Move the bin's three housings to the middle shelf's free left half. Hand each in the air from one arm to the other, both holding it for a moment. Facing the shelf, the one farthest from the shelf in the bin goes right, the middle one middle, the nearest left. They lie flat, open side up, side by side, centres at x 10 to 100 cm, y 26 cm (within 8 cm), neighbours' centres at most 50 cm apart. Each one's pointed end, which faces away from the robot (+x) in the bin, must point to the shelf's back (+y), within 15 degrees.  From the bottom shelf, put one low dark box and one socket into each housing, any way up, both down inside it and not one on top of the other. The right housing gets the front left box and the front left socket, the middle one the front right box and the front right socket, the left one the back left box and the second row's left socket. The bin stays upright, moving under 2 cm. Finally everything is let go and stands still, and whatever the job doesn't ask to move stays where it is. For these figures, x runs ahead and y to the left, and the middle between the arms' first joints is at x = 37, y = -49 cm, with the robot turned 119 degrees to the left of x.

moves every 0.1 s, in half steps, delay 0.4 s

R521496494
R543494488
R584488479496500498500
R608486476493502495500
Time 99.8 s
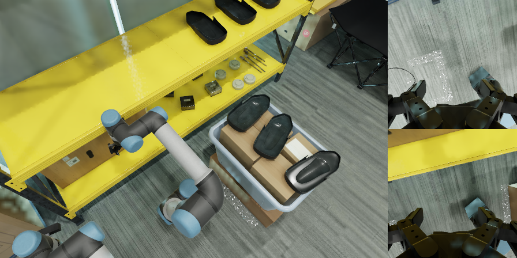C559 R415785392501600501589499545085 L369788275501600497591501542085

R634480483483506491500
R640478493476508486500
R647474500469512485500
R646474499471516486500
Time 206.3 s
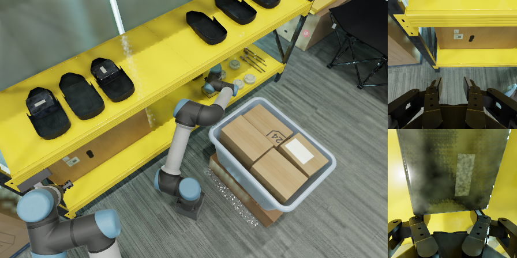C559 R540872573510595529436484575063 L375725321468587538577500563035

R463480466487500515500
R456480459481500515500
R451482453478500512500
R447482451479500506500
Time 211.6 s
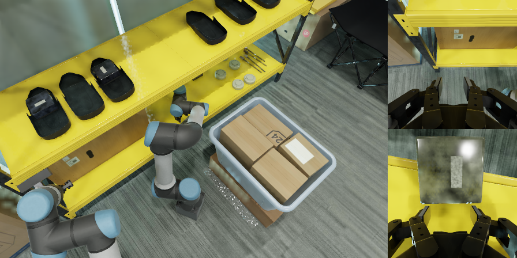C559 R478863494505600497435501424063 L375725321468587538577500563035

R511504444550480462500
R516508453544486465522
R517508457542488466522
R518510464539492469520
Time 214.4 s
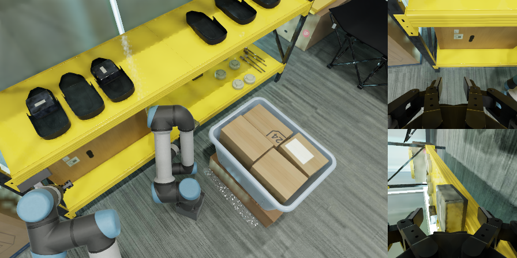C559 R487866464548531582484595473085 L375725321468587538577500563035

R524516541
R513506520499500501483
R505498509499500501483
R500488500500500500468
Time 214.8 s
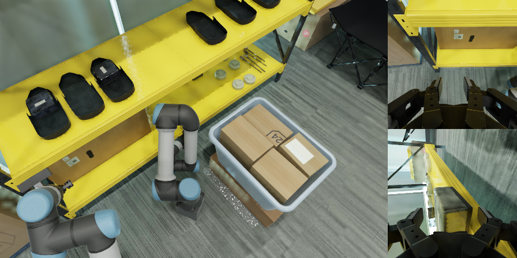C559 R493869474548531582484595474085 L375725321468587538577500563035

R500484500500500500482
R500482500500500500468
R500480500500500500482
R500482500501500499460
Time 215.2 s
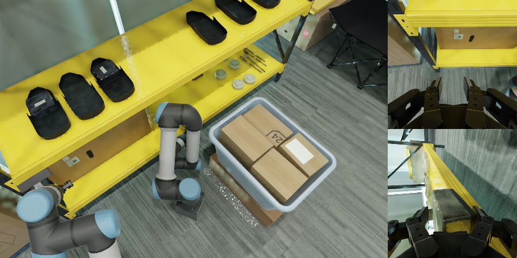C559 R495870477548531582484595473066 L375725321468587538577500563035

R499486499500500500460
R499468499500502500460
R499448499500502500460
R504406499
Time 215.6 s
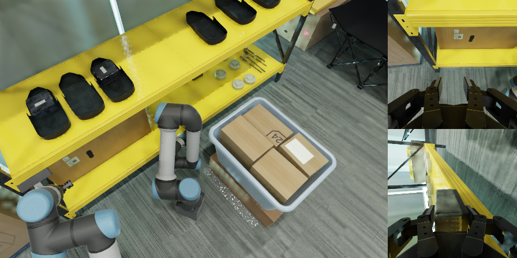C559 R495867477548531582484595473047 L375725321468587538577500563035

R507380499
R517354498499500499490
R523348498497500497490
R527344494496496496490
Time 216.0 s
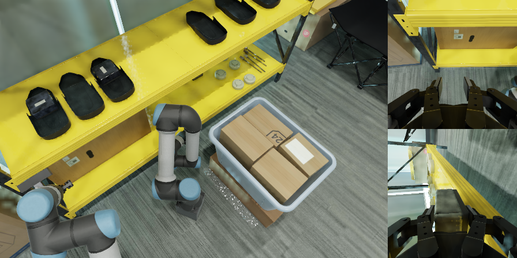C559 R495860477549532581484595473047 L375725321468587538577500563035

R524344491497494494490
R522346485496490493490
R520346484493488490490
R519346477488486487490
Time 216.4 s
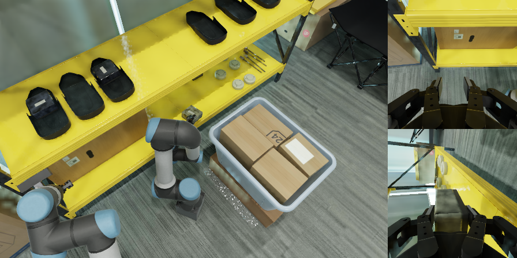C559 R498837477549533581485594471047 L375725321468587538577500563035

R519346474484486485490
R517346468478484482490
R515346467474482481490
R511348459465478477490
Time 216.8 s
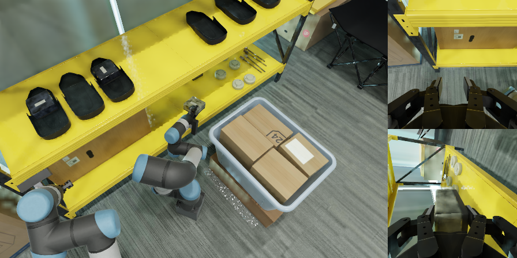C559 R503807474545535582493593464047 L375725321468587538577500563035

R510350455460478477490
R505354449453474478490
R501358448450472478490
R492358445448468482490
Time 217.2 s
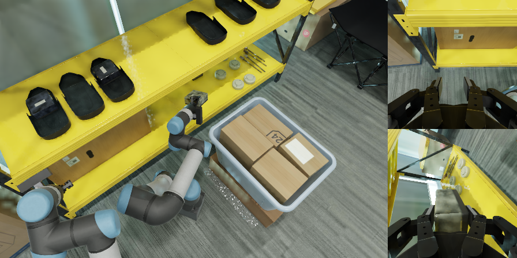C559 R506781468540544580508586449046 L375725321468587538577500563035

R485358446450466487490
R472358449453464497490
R464360455459462503490
R440366468472466517490
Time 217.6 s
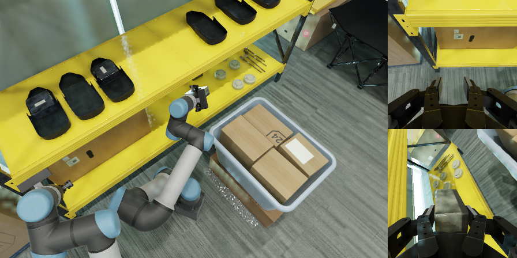C559 R506758461535561571526567430046 L375725321468587538577500563035

R424372480483470529490
R397392500500480547490
R382406514511486556490
R363432523516490561490
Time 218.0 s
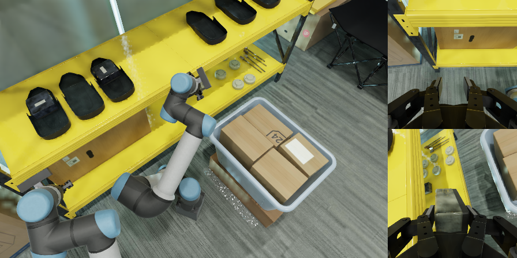C559 R501733452521579558544545422046 L375725321468587538577500563035

R358444523516488559490
R351462515516484553490
R347470508517482547490
R344480497514476542490
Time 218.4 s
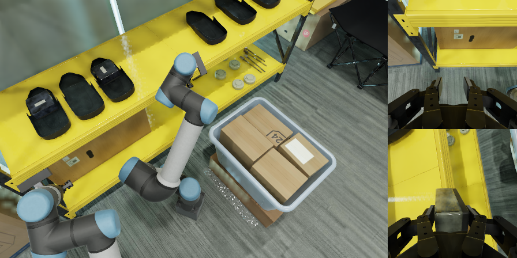C559 R479713453486579559537560429047 L375725321468587538577500563035

R343486490511474536490
R344490481510470526490
R342494474509470519490
R346494466507470507490
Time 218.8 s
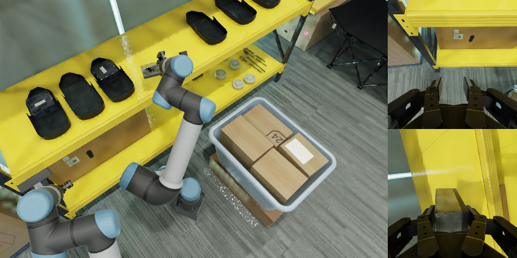C559 R452707455456564563523576439047 L375725321468587538577500563035

R349496463504474502490
R352496460503480494490
R353494459505486490490
R357488458506494489490
